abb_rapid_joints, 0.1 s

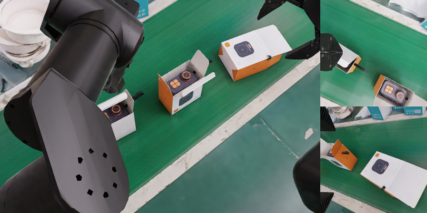R joints -15 -119 32 -128 146 5 -25, 396 -292 199, 39 50 -78, -86 -11 -50, 108. L joints 48 165 50 -86 99 58 -23, 519 76 210, 18 -5 -98, -91 -39 -15, 0. Camera 120 254 954, 35 -28 -89, -62 -78 0
T_ROB_R: MoveAbsJ [-15.1,-118.9,31.9,-127.8,146.0,5.3,-25.0], vmax, fine, tool0;
T_ROB_R: g_MoveTo 107.8;
T_ROB_L: MoveAbsJ [47.6,165.4,49.6,-85.6,98.8,57.9,-22.8], vmax, fine, tool0;
T_ROB_L: g_MoveTo 0.0;

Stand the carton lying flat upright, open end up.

T_ROB_R: MoveAbsJ [-21.0,-123.7,44.9,-127.9,141.8,10.8,-19.0], vmax, fine, tool0;
T_ROB_R: g_MoveTo 107.6;
T_ROB_L: MoveAbsJ [47.3,162.4,48.7,-93.3,68.6,43.5,-43.0], vmax, fine, tool0;
